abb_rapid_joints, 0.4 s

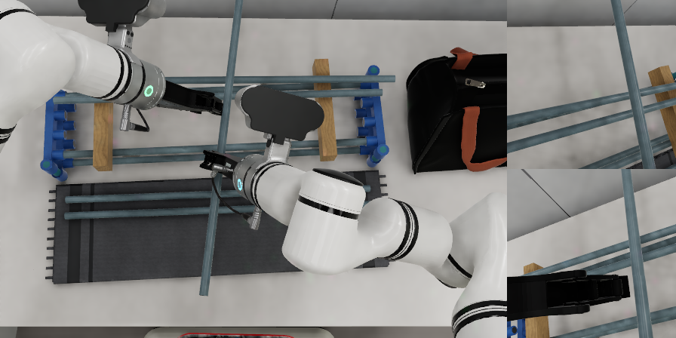R joints 59 110 -110 -109 -141 -100 266, 354 27 223, 40 33 -86, -10 -91 -40, 12. L joints -62 -91 93 74 109 93 -211, 423 49 254, 16 -45 -88, -22 -88 41, 27. Camera 145 -4 981, 25 -2 -97, 0 -100 2
T_ROB_R: MoveAbsJ [59.5,109.7,-110.1,-109.4,-140.7,-99.6,266.4], vmax, fine, tool0;
T_ROB_R: g_MoveTo 12.0;
T_ROB_L: MoveAbsJ [-61.8,-91.4,93.4,73.8,109.3,93.1,-211.0], vmax, fine, tool0;
T_ROB_L: g_MoveTo 27.2;

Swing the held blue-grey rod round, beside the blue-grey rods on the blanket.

T_ROB_R: MoveAbsJ [58.7,111.4,-113.5,-110.7,-145.4,-98.4,272.7], vmax, fine, tool0;
T_ROB_R: g_MoveTo 0.0;
T_ROB_L: MoveAbsJ [-61.9,-96.7,96.4,71.7,113.5,89.4,-215.4], vmax, fine, tool0;
T_ROB_L: g_MoveTo 27.7;
